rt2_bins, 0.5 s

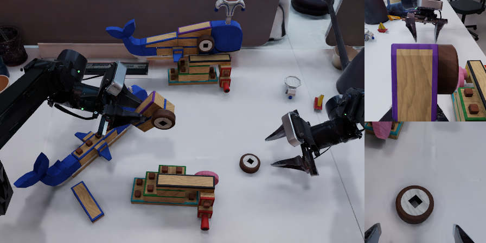R 456 -229 61, 1 83 -56, 98 9 16, 65. L 472 87 183, -2 -96 -29, -100 4 -4, 31. Camera 6 2 707, 64 0 -77, 1 -100 1

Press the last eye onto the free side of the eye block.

0 131 124 114 133 152 124 65 128 128 128 128 128 128 201
